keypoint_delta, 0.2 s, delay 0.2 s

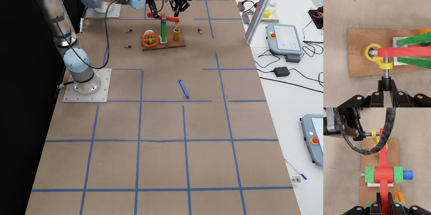R -30 809 1129, 32 94 6, 14 2 -99, 13. L 91 853 1198, -23 96 -18, -96 -25 -11, 13. Camera 1018, 0 86 51, 100 0 0

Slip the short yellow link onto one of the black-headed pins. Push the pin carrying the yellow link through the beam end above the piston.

R500500500502500488498500512 L501502499512504501487497498
